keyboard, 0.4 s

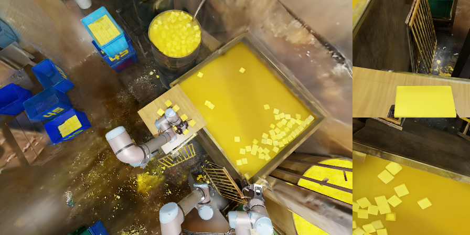R 498 1006 -282, 28 87 40, -81 -1 59, 88. L 83 1328 84, 44 78 -44, -70 -1 -71, 48. Camera 2077, 0 99 16, 100 0 0

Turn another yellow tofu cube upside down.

-
